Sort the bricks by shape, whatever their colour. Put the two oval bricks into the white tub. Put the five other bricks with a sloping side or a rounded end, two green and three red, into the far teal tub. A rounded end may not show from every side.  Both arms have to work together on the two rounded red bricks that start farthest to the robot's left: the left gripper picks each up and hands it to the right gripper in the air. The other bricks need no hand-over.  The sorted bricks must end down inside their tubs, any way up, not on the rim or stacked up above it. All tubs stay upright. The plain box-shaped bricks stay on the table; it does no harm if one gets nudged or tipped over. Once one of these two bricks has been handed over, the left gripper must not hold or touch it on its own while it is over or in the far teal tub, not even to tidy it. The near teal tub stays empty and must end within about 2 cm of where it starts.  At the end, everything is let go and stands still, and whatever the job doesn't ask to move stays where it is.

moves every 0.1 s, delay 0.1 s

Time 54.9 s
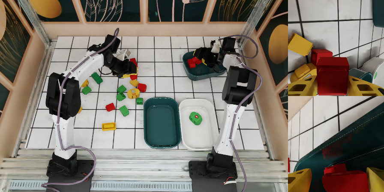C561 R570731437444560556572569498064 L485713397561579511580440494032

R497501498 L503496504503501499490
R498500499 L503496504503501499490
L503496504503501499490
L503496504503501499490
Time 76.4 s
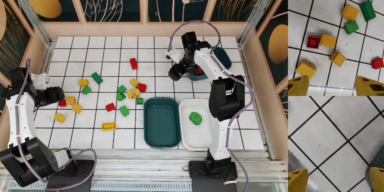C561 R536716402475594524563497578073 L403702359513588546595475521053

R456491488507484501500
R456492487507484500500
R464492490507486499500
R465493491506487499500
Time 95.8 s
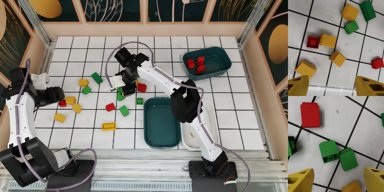C561 R470721381459591505458477588057 L403702359513588546595475521053

R501504489496497498500
R499503492497498499500
R498502492497498500500
R499503491497498499500
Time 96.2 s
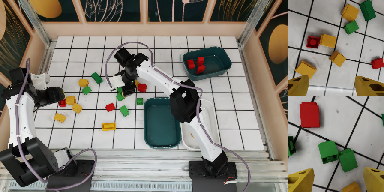C561 R470722381460591504457477587057 L403702359513588546595475521053

R500503491497498499500
R500503491497498499500
R500503491497498499500
R500503491497498499500
R500503491497498499500
R500503491497498499500
R500503492497498499500
R501503494497499499500
R502503497
R502502498
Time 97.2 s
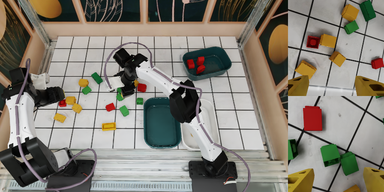C561 R469722380459591503456478587057 L403702359513588546595475521053

R502502499
R502502499
R502502499
R502501500
R502501499
R502501499
R502501499
R502501499
R502501499
R502501500
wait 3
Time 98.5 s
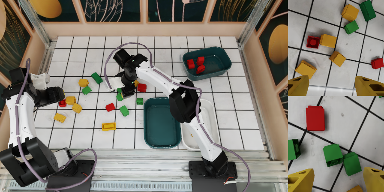C561 R469722379460591501456479587057 L403702359513588546595475521053

hold
hold
R500499502
R500498502
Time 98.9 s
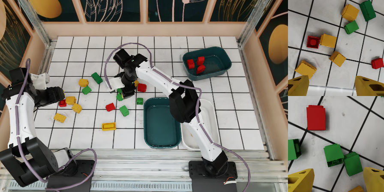C561 R469723379460592501456480587057 L403702359513588546595475521053

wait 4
R498514502501500501500
R496527502
R496533501501499501500
R494534503
R492530504503500502500
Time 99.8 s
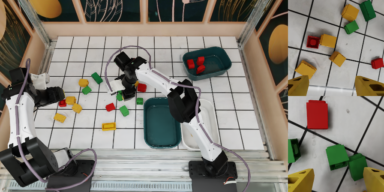C561 R470727379461592500455481587057 L403702359513588546595475521053

R491526504503500502500
R492520503
R492518502
R493516501
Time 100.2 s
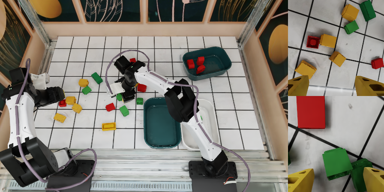C561 R468735380460592500455480587057 L403702359513588546595475521053

R494517499
R495518499501501500500
R497516498
R497513499
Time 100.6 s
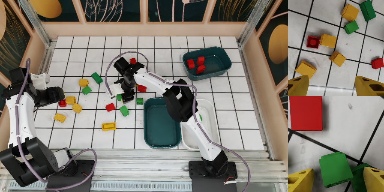C561 R467738380460591501455479587057 L403702359513588546595475521053

R498510499
R499506498500501499500
R501503496500500498500
R501503496
R501503496
R500502497
R500502497
R500502497
R500502497
R500502497
R500503497
R500502498
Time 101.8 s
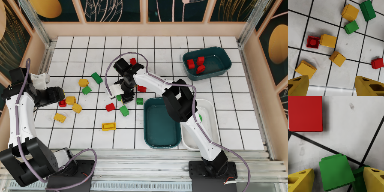C561 R467738380460591501455479587057 L403702359513588546595475521053

R501503499
R502503500
R502502500
R502502500
R502502500500501499460
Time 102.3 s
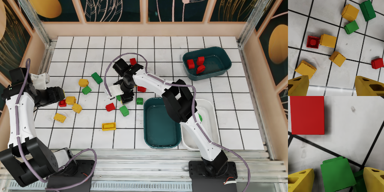C561 R466738379460591501454479586057 L403702359513588546595475521053

R502502501500501499460
R502503501500501499463
R502502501500501499464
R502502501500501499464
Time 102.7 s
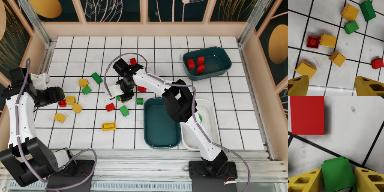C561 R466738379460591501454479586037 L403702359513588546595475521053

R502502501500501499464
R502502501
R502502501
R502502500
R502502500
R502502501
R502502501
R502502501
R502502500
R502502501
R502502500
R502502500
R502502501
R502502500
R504480504503502501490
R505458508506504502490
R510439508508509501490
R514421509511514501490
R509424509511512503490
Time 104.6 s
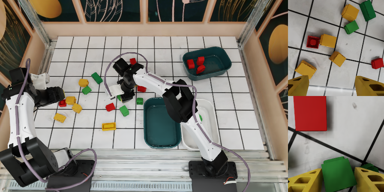C561 R468736379462593502456480588037 L403702359513588546595475521053

R517438517511512504490
R526458524510513503490
R533473527509514501490
R542478529509515501490
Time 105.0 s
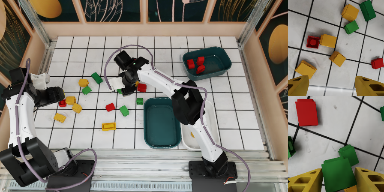C561 R471722381461592511464474589037 L403702359513588546595475521053

R543473534511515502490
R543466534513515503490
R527464529514511505490
R527466527514511505490
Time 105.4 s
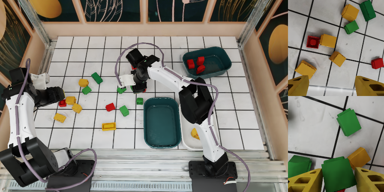C561 R486723386469593517475474593036 L403702359513588546595475521053

R530469527513511504490
R539471530513513503490
R531471528512511503490
R532469528513512503490
